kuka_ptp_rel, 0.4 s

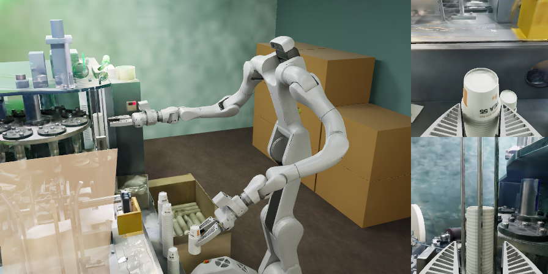R joints -64 -32 -4 -87 29 -2 2, 634 -365 496, 100 7 -1, 7 -100 7, 58. L joints 98 46 3 -105 -48 15 13, 389 383 211, 82 0 -57, 0 -100 0, 49. Base. Camera 756 1666 1132, -28 -90 -34, -95 30 0

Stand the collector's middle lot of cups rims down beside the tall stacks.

R: PTP_REL {A1 1.82, A2 0.35, A3 -0.75, A4 2.40, A5 -0.27, A6 0.74, A7 0.88}
R: GRIP(52.6)
L: PTP_REL {A1 -4.02, A2 -0.99, A3 2.29, A4 -0.11, A5 0.04, A6 2.48, A7 1.68}
L: GRIP(46.5)
